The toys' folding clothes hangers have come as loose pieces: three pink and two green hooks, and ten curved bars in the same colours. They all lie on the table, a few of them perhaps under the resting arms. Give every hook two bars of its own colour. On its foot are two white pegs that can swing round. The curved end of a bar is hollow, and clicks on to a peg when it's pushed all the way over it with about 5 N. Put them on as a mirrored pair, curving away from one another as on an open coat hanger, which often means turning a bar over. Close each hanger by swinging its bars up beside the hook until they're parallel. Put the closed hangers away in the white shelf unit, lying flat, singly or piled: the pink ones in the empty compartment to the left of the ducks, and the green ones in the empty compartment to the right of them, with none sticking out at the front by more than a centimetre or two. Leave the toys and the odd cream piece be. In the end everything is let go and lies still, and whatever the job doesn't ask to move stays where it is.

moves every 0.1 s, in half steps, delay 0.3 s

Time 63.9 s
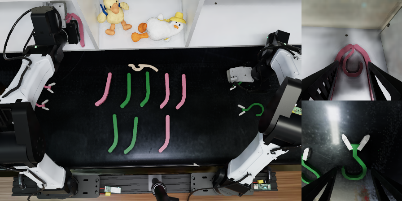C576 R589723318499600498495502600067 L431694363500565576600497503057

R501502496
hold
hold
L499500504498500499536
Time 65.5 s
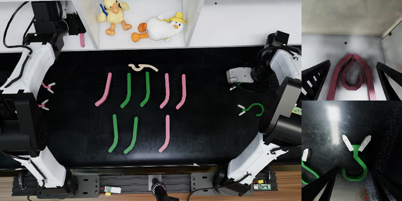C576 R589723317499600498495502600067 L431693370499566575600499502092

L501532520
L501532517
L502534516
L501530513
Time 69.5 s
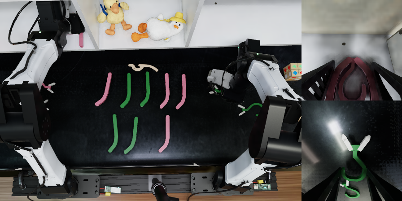C576 R569719306499600494538506592047 L431698374499567574600500501073

R495500508507504500490
R493504507506502499490
R494506506
R494508506
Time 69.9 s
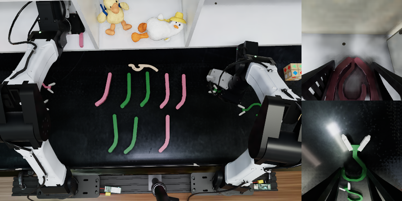C576 R569721307499600496545504589047 L431698374499567574600500501073

R495506504
R493504503
R493502503
R493502503
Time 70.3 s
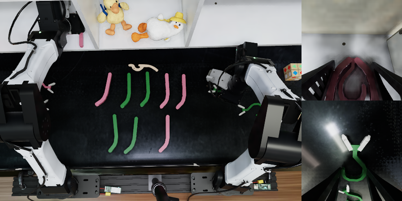C576 R569723307500600497545502589047 L431698374499567574600500501073

R493500503
R493500503
R494500501
hold
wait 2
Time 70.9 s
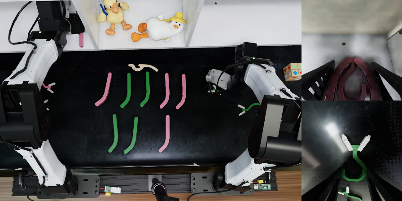C576 R569723307500600498545502589047 L431698374499567574600500501073

R498490499502500501522 L500502500500500500494
R498480499502500501522 L500500500500500500494
R499462502502500501519
R500446507
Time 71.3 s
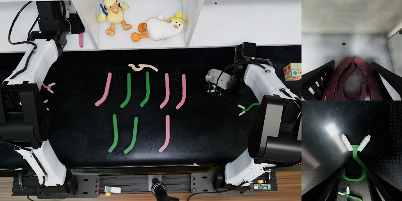C576 R568723307500600498546502589048 L431698374499567574600500501072

R502440516507500500500
R504442531520500513500
R504448531529500529500
R500454526533500541500
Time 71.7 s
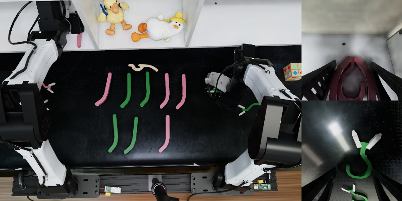C576 R568722304499600493546507589068 L431698374499567574600500501068

R497458515533498548500
R488466507531496551500
R484466506533494552500
R486464507535494552500
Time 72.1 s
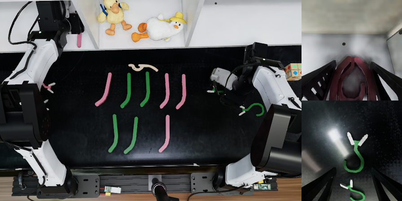C576 R569717306488599502548504588068 L431698374499567574600500501068

R486462507538494551500
R487466508540494552500
R488470511541494551500
R490478515539494547500
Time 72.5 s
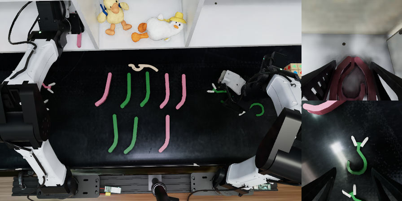C576 R568717304465593512548507587068 L431698374499567574600500501068

R490488515534494544500
R491488513525494531500
R494484513518496519500
R498480513517498511500
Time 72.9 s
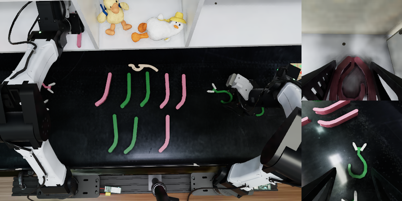C576 R567715304445580524547505588068 L431698374499567574600500501068

R502484511512500508500
R505486511510502507500
R506488509508502505500
R504490508507502504500
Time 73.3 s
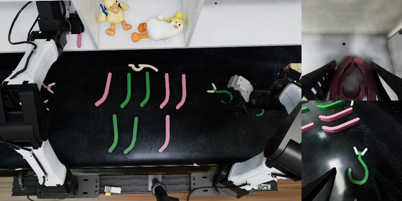C576 R566715304438573527544505589068 L431698374499567574600500501068

R503492507
R504494505
R504496505
R505498503
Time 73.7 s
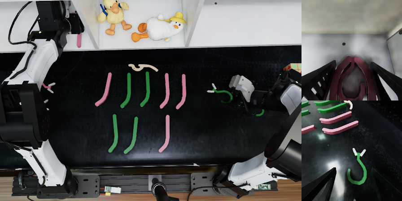C576 R566715305436571530545503589068 L431698374499567574600500501068

R502498504
R503498502
R502498504
R502498504
R502498504
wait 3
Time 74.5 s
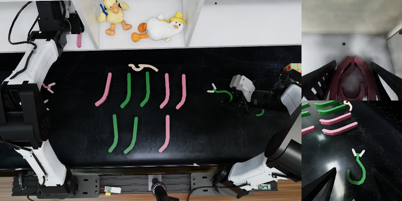C576 R566714305436570531545502589068 L431698374499567574600500501068

R502512497500508500500 L500488500502500501525
R504522493500514500500 L501476498504500501525
R499528483496520502500 L498458499514500500513
R492528473491522506500 L499442497524500499500
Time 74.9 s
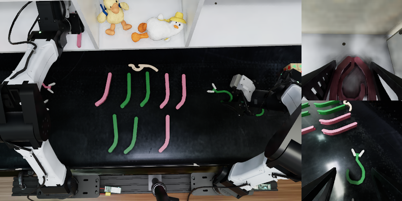C576 R567714306436570532545501589068 L431699373499567574600500501074

R491516477491516506500 L502434487523500501500
R492502483492510504500 L502432475517500499500
R493496488496506502500 L495428456516500501500
R495496489 L491426441517498499500
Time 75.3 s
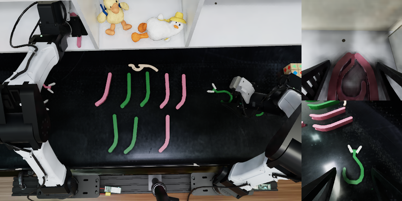C576 R568718306440571537552499586068 L431700372499566575600500501092

R495496489 L493426431514500500500
R495496489 L493426431514500500500
R497504493 L497434431504500501500
R501512498 L500446428494500501500
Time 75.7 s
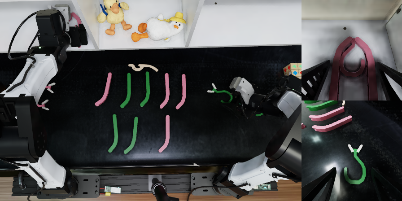C576 R568719305440571537554502584068 L431700361499568574600500501092

R502516501 L509454432492502502500
R502522501 L517456434493502500500
R500526500 L526460438492502502500
R498532499495500504500 L538464442492502502500
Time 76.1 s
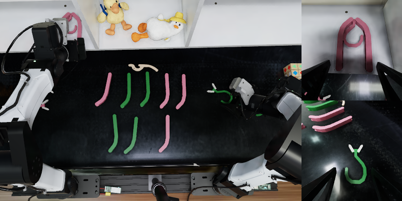C576 R568719305441571538554500584068 L431698347499574567600500501092

R498526496495500504500 L545466443492502502500
R496520495495500504500 L543470445492500502500
R496514495495500504500 L544472448492498502500
R496514495495500504500 L546474449491496499500
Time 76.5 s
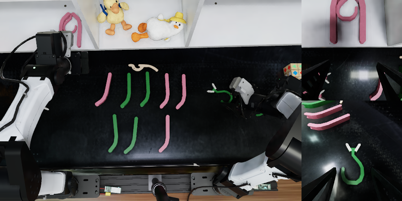C576 R568720306441571539555499584068 L436700333500584554600501499092

R496514495495500504500 L549476451491496499500
R496514495495500504500 L550476454491494499500
R496510495 L553478456491494499500
R499506497 L554476459491494499500
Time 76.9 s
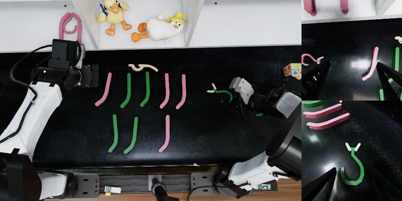C576 R568721306441571539555499584068 L444702320500592540600502496092

L556476465492494497500
L559476469492494497500
L564476475493494496500
L568482477493494496500
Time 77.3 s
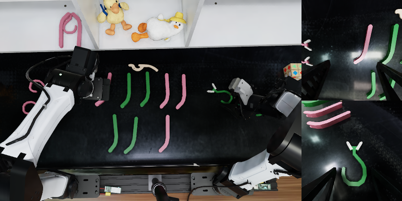C576 R568722306440571538555502584068 L452705307498597523600503494092

L570488474492494495500
L574490472488494492500
L575492473487492491500
L580494473485492490500
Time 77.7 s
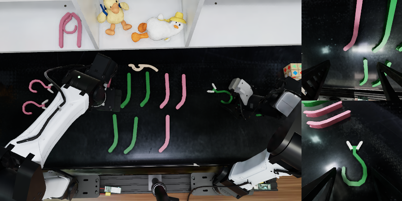C576 R568723305440571538555502584068 L461707297496599510600505493092

L575496477485492490500
L571496482485494490500
L554488497493494488500
L551488502493494488500
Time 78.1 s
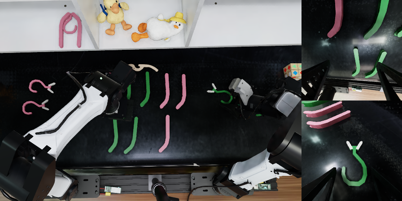C576 R568723305440571538555502584068 L469710288493600495599507493092

L549488501489496488500
L544488505493498488500
L542490506491498489500
L542488506488498490500
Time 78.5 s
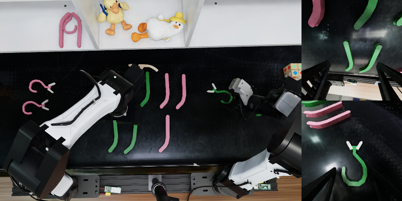C576 R568723305440571538555502584068 L474713283492598484600507494092

L540488512493498488500
L538488511492500487500
L537486510489500488500
L536488514493500488500
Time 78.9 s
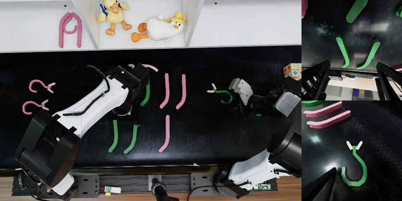C576 R568723305440571538555502584068 L477714281492596472600507494092

L534490513499502487500
L533490515503502488500
L534492513505502489500
L536496511507502490500
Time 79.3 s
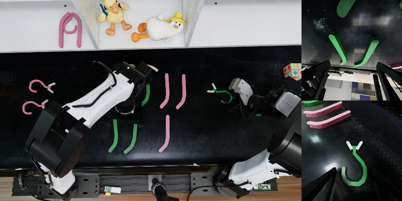C576 R568723305440571538555502584068 L479715279492593463600506494092

L532492514508502488500
L530490517509500489500
L524490518509500489500
L524490518509500489500
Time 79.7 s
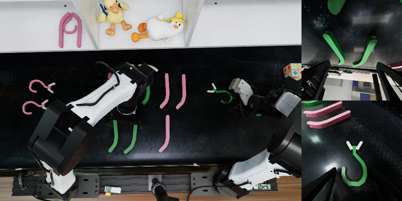C576 R568723305440571538555502584068 L480716278492592462600505493092

L524490518508500491500
L522488517508500491500
L521488516508500491500
L516490513507498493500
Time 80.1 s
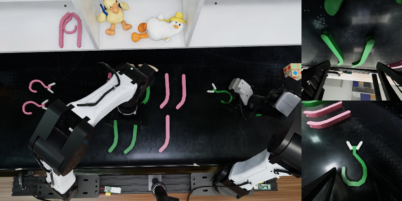C576 R568723305440571538555502584068 L481716278493592462600505493092

L509490508
L506492506
L504492505
L503494502
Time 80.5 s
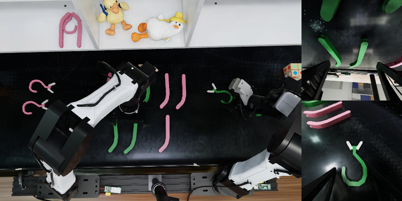C576 R568723305440571538555502584068 L483716280496593464600502493092

L502494501
L502494501
L499496502
hold
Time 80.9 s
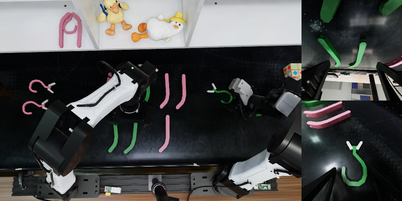C576 R568723305440571538555502584068 L483716280496593465600501494092

hold
hold
L508510503499504502460
L518518505499506502460
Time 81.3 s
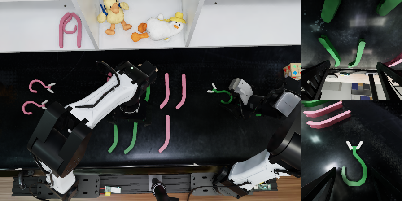C576 R568723305440571538555502584068 L484715281497594465600501494092

L518518505499506502470
L511530502495506504488
L504538501494504506494
L505540503494504506500
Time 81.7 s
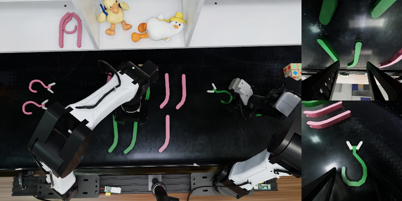C576 R568723305440571538555502584068 L486715282498595467600499493050

L503538502494502506500
L500530500494502506500
L498530499494502506500
L500532500495502504500
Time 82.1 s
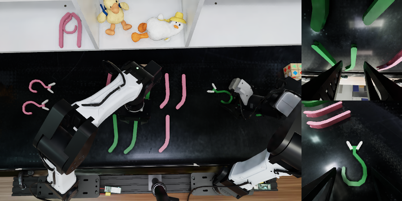C576 R568723305440571538555502584068 L488717283498595468600499492041

L502534501495502504500
L500536500494502506500
L498532496493502507500
L496526495494502506500
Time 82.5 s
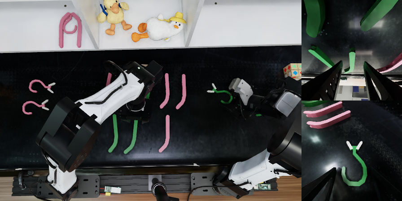C576 R568723305440571538555502584068 L488719283498595468600499492041

L496522495494502506500
L496520495494502506500
L496520495494502506500
L496520495494502506500
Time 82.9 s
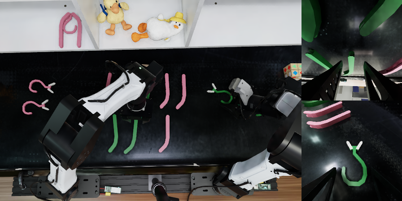C576 R568723305440571538555502584068 L489721284498595468600499491041

L494516494495502504500
L495508497
L497504498
L497504498
L497504498
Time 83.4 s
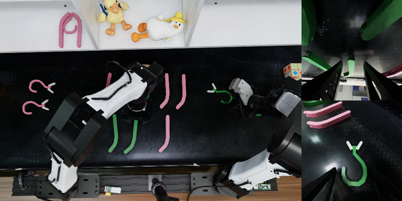C576 R568723305440571538555502584068 L489723284496594466600501491041

L497502498
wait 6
R500500500500500500460 L498502499499500502460
R500500500500500500460 L498502499499500502460
R500500500500500500460 L498502499499500502485
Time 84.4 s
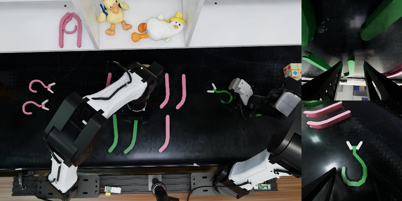C576 R568723305440571538555502584068 L488723283496594466600501491041

R500500500500500500460 L498502499499500502490
R500500500500500500460 L498502499499500502490
R500500500500500500460 L498502499499500502490
hold
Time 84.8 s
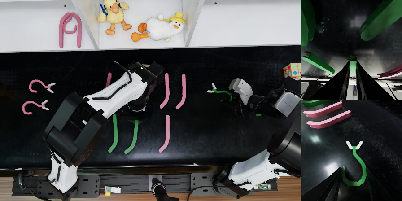C576 R568723305440571538555502584046 L488723283496594466600501491011

hold
R500476500 L500476500
R500452500 L500452500
R478440500502504497490 L498444511504484498490
R466436509510508492490 L496442524510468492490
R442446498506512494490 L486438524512454493490
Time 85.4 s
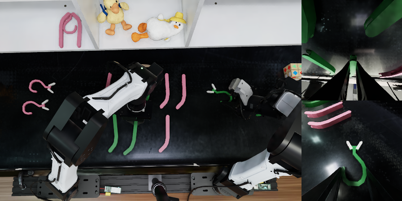C576 R567722304439570536555505584046 L487722282494592462600503490011

R424466484497514501490 L478434526510444492490
R419476481493516503490 L472438520507442493490
R424480481491518503490 L470446514503440495490
R425482479489520502490 L468448512503440495490
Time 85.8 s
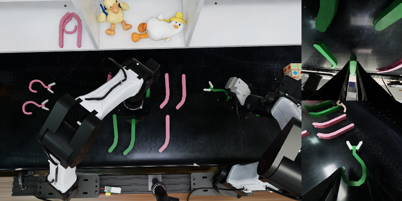C576 R563714304442570541556498583046 L486718283496593463600504499011

R428486479489522502490 L468448512503440495490
R429488480490524501490 L466448511503440495490
R431492481490526501490 L466450511503440495490
R433494482490528501490 L463452512503440495490
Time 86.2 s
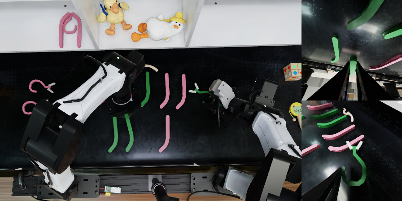C576 R547710301443569543559498581046 L480712286507594465595504530011

R437496483490528501490 L463454512503440495490
R439496484490530501490 L463458512503440495490
R441496488491530499490 L462460514503442495490
R442496490494532498490 L461462515503442495490
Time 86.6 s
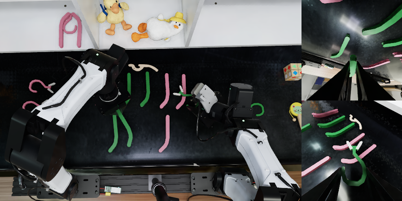C576 R533709297444569545562499578046 L474707289516594470583504555011

R445496493497534498490 L461464515505442496490
R445494493497534498490 L461468515505442496490
R448492495499534497490 L460470517505440496490
R445490500501534498490 L459474519505440496490
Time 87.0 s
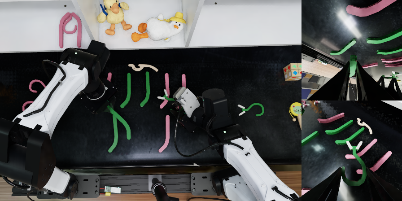C576 R520708293446571545566501575046 L467703291523594475565505576011

R443486506503536499490 L459478519505440496490
R441476514506536502490 L457480517506442494490
R439464520511534505490 L457482517506442494490
R445462521513534506490 L458486516505442496490
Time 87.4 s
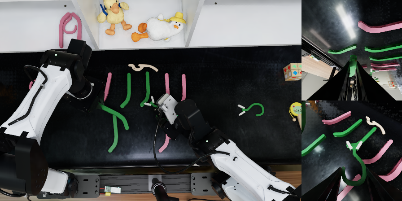C576 R508710287451574545570503571046 L460702293528594482541505591011

R451464520511532505490 L458490516505442496490
R458464520511530505490 L462494514505442496490
R462464521511528505490 L463494512505440496490
R472468517511528505490 L472494510505440496490
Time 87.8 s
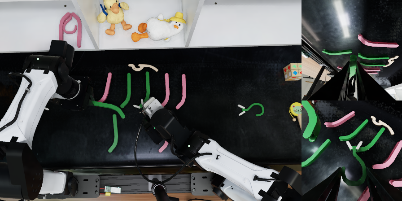C576 R498710285456576549576502565046 L452702296531595491514505599011

R475470517511526505490 L476494508505440496490
R483470518511522505490 L485488505505456496490
R483470518509518504490 L486488503504464498490
R483470515509516504490 L485490505506470499490
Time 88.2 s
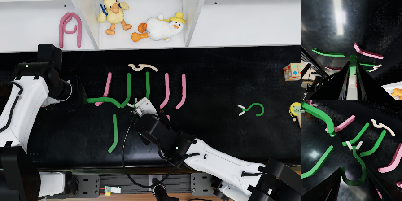C576 R493709285461575553581501558046 L447704298532595501487503599011

R481470514509512504490 L485490505506476499490
R480470513509512504490 L486492503506482499490
R480470513509510504490 L484494506507488500490
R476470511511508505490 L489496502507492500490
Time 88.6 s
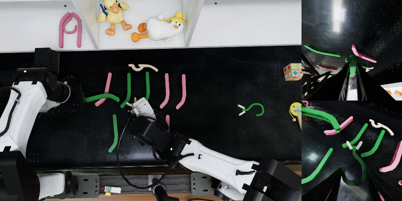C576 R491709286464575555584501554046 L446706298532595505471505596011

R476470511511508505490 L493498500507494500490
R481472511509508504490 L496496499507494500490
R483470515508508505490 L496490499507494500490
R486470515508508505490 L494486501507494500490
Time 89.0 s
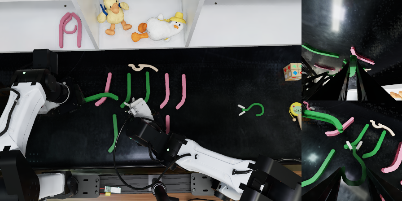C576 R490709285465575556585500553046 L445707298531595506468505595011

R488472514509508504490 L495486504507494500490
R490474512509506504490 L495486504507494500490
R490474512509506504490 L495484504507496500490
R491478511508506503490 L496486502507496500490
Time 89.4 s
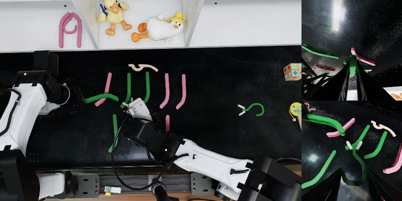C576 R488709285465575556585501553046 L445708298531595506467505594011

R495484508506504502490 L494492501
R499492504 L497498501
hold
hold
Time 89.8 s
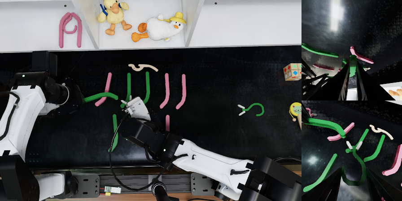C576 R487706287465573559586500551046 L444706298531595509466502594011

hold
hold
L503504502499504497490
L509506504501506496490
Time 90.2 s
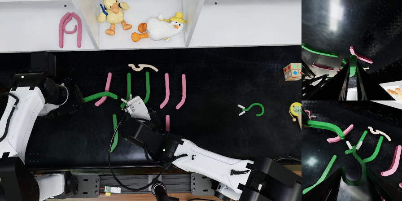C576 R487705287466572560587499550046 L444706298531594510465501594011

L513510506501510491490
L517514507499512490490
L516514501498512492490
L513512499497508493490
L510508499499506494490
L508508498498506496490
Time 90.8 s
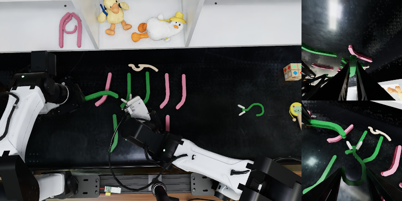C576 R487705287466572560587499550046 L445706300533594511467500594011

L508508498498506496490
L507508497498506496490
L507506497498504496490
L504504498
